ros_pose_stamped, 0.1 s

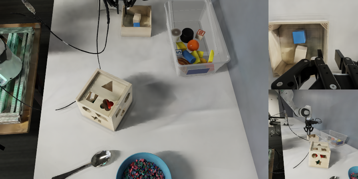R 534 144 97, 1 -3 -100, -99 11 -1, 29. Camera 530 -640 884, 3 46 -89, 100 -7 0
pose: {position: {x: 0.5340, y: 0.1439, z: 0.0970}, orientation: {x: 0.666, y: -0.746, z: 0.013, w: 0.005}}
gripper: {position: 0.0294}

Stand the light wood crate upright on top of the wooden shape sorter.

pose: {position: {x: 0.5328, y: 0.1474, z: 0.0992}, orientation: {x: 0.672, y: -0.740, z: -0.001, w: 0.001}}
gripper: {position: 0.0295}
